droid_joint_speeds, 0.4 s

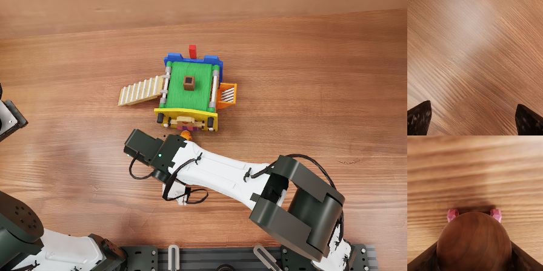R joints 61 121 84 -46 18 -114, 253 91 34, 34 -2 -94, 12 99 2, 48. L joints 39 101 82 -57 1 0, 293 485 152, 20 16 -97, 64 -77 0, 72. Camera 50 10 786, 33 3 -94, -1 -100 -4

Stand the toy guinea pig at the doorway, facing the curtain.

[0.00, 0.00, -0.01, 0.00, 0.00, 0.00, 0.97, 0.00, 0.00, 0.00, 0.00, 0.00, 0.00, 0.21]
